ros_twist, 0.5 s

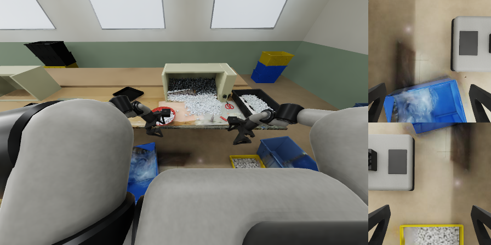R 393 -204 219, -1 45 -89, 100 1 0, 89. L 433 181 237, 1 -45 -89, -100 0 -1, 90. Base. Camera 60 59 678, 69 0 -72, 0 -100 0

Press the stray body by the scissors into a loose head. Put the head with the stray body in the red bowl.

right_twist: {linear: {x: 0.000, y: 0.000, z: 0.000}, angular: {x: 0.00, y: 0.00, z: 0.00}}
right_gripper: {position: 0.089}
left_twist: {linear: {x: 0.000, y: 0.000, z: 0.000}, angular: {x: 0.00, y: 0.00, z: 0.00}}
left_gripper: {position: 0.089}
cmd_vel: {linear: {x: 0.048, y: -0.008}, angular: {z: 0.000}}
